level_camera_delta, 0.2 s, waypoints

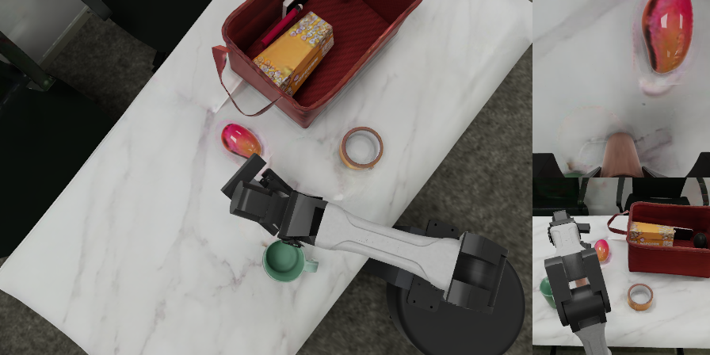R 23 865 19, -24 94 22, 66 0 75, 40. Camera 944, 0 99 10, 100 0 0

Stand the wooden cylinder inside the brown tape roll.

R510470510501500503460
